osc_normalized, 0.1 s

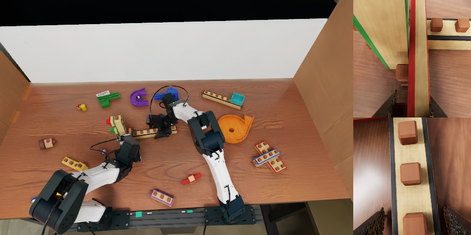R 405 51 18, -9 62 -78, 99 12 -2, 57. L 296 169 52, 72 8 -69, 12 -99 1, 27. Camera -150 -30 964, 56 -2 -83, -4 -100 0

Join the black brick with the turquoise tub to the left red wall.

[0.001, -0.023, 0.026, 0.000, 0.000, 0.000, -0.11, 0.001, 0.005, 0.003, -0.009, -0.001, -0.003, 1.00]
